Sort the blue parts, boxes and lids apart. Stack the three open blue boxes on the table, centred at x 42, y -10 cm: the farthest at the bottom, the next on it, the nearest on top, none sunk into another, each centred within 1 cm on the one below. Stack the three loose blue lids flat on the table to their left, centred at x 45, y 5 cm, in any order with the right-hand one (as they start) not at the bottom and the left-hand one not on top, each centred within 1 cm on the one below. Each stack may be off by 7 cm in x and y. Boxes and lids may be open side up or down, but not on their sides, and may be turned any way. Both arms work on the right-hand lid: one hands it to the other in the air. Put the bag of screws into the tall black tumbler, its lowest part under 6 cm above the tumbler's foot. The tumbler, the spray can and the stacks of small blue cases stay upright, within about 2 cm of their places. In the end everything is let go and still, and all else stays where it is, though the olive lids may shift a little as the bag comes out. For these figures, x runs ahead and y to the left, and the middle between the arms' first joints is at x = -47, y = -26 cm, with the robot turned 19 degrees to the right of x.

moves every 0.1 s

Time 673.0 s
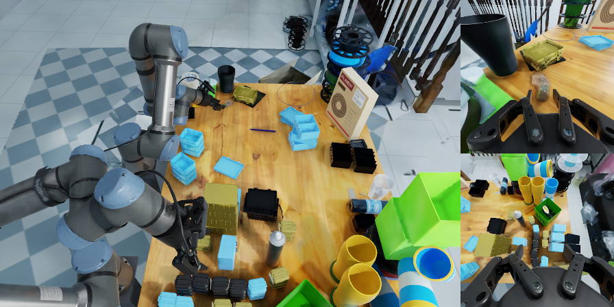C550 R487684327548588498498499400087 L489785579567562542554500416049

L504504502500496500500
L505506502500497500500
L503506501
L501503500500500500490
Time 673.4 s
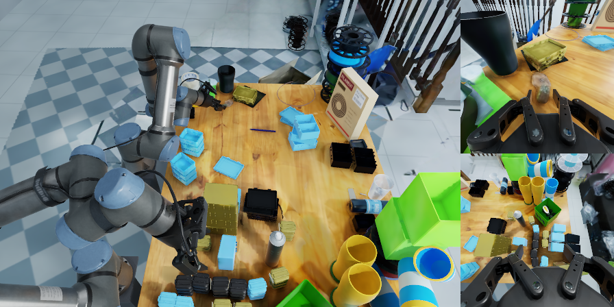C550 R487684327548588498498499400087 L490787580565562544556500417049

L501502500500500500490
L501501500500500500490
hold
hold
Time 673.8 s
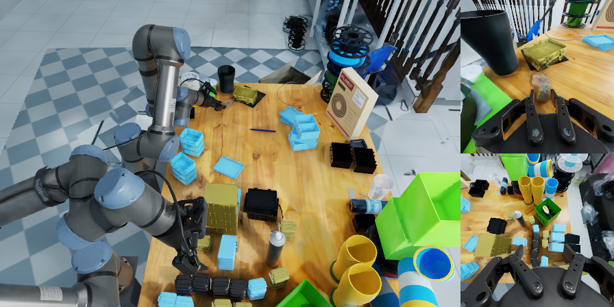C550 R487684327548588498498499400087 L491787580565562544556500417039

hold
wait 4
L500500500500500500461
L500500500500500500461
L500499500500500500461
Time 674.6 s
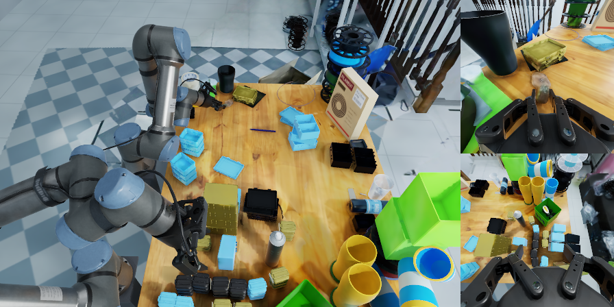C550 R487684327548588498498499400087 L491787580565562544556500417032

L500500500500500500468
L498499499500500500469
L497497499500500500469
L497491499
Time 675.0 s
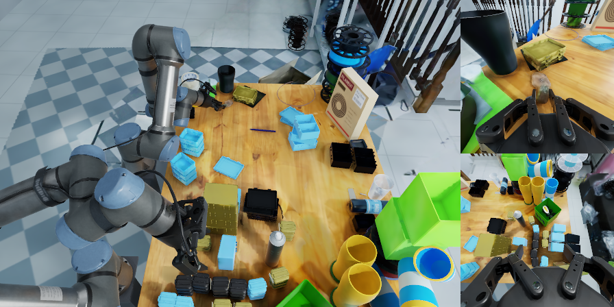C550 R487684327548588498498499400087 L490786579565562544556499417031

L498485500
L499482500
L499482500
L499482500
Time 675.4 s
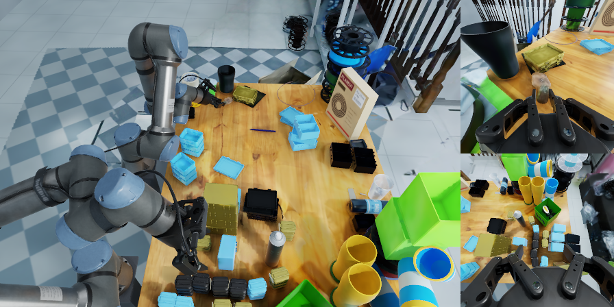C550 R487684327548588498498499400087 L490781579565562544556499417031

L499482500
L498482500
L498487500
L499493500
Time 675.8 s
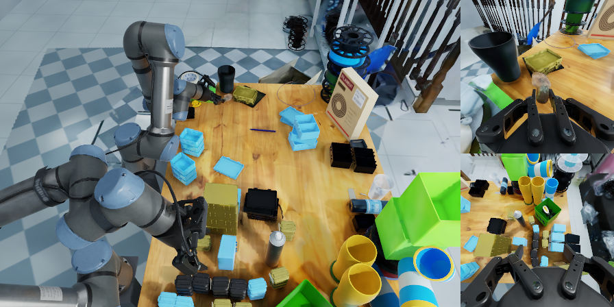C550 R487684327548588498498499400087 L490776579565562544556499417031

hold
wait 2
L499495501
L499485502
L498470503
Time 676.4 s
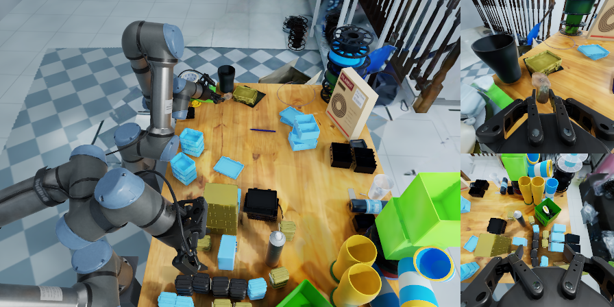C550 R487684327548588498498499400087 L490773579565562544556499417031

L497456502
L496445499
L495439495
L493436490
